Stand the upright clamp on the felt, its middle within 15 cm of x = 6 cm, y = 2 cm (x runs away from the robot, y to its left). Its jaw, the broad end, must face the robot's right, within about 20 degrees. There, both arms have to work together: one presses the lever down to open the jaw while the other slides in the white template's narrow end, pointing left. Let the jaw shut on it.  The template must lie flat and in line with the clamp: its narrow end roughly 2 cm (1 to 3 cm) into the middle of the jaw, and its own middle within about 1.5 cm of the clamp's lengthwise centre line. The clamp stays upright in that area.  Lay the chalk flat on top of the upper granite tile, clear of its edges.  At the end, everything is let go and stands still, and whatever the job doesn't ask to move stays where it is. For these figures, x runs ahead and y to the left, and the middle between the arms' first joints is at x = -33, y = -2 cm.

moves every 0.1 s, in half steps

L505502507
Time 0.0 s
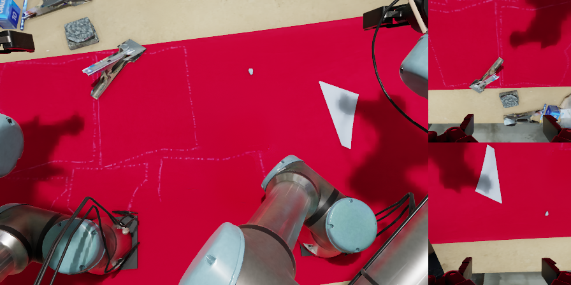C573 R584640357498589546400501493088 L398639343497587548400502491087

L523504527496500498500
L549512557493502495500
L584522596487502492500
L626536629483504490500
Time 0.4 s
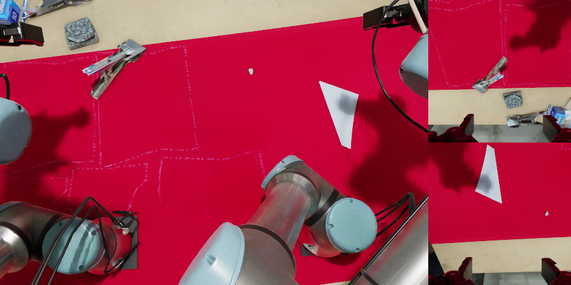C573 R584640357498589546400501493088 L403641348499589546400503491087

L669556659477504489500
L644550632481502491500
L677570644477502491500
L712594651475502491500
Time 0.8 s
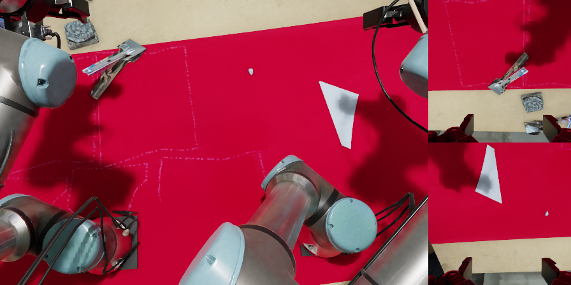C573 R584640357498589546400501493088 L422647366503593538401506492087

L676582620479502493500
L717612627474502495500
L666588590480500495500
L709622596476500497500
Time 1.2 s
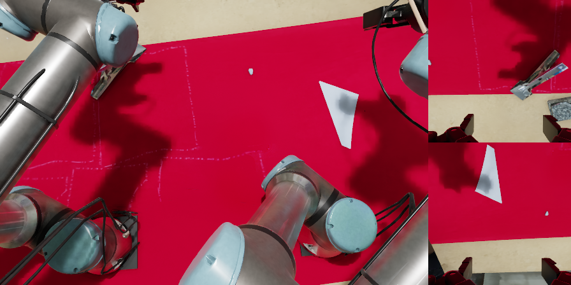C573 R584640357498589546400501493088 L445659381506596528401508492087

L662596570482500498500
L710634574478500499500
L664606554484500500500
L709648551480500501500
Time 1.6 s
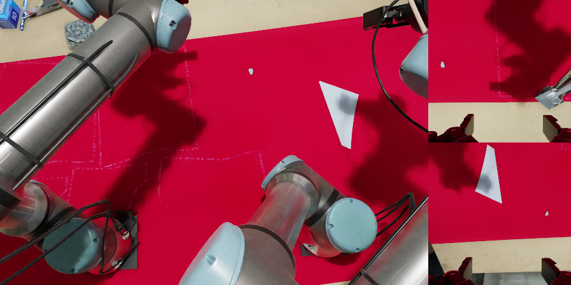C573 R584640357498589546400501493088 L467672389506598520401508491087

L663618535484500502500
L702658530479500503500
L728690518477500505500
L688658510481500504500
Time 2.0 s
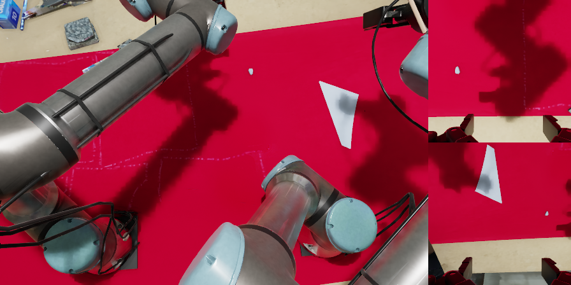C573 R584640357498589546400501493088 L491690393505599512401506491087

L700680496481498506500
L694686481481498508500
L650648481485498506500
L643648472487498506500
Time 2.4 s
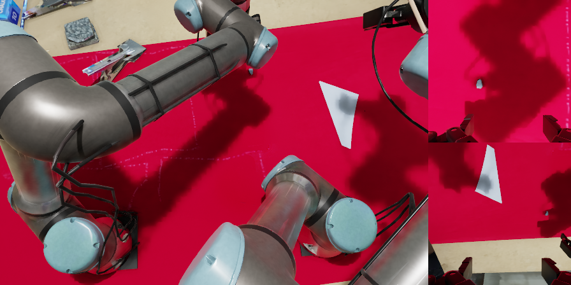C573 R584640357498589546400501493088 L513711392502600505401503490087

L621632471489498507500
L596608474491500505500
L567576480494500503500
L542548487
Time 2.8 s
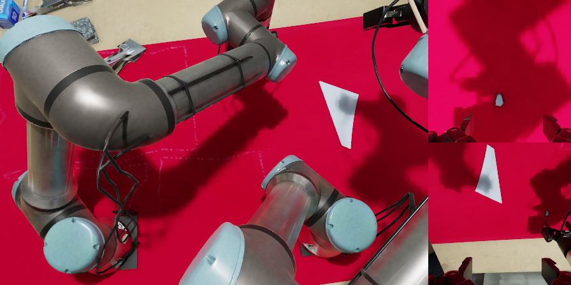C573 R584640357498589546400501493088 L525724389500600501401500489087

L523526493
L512514498
L506506499
L504504501
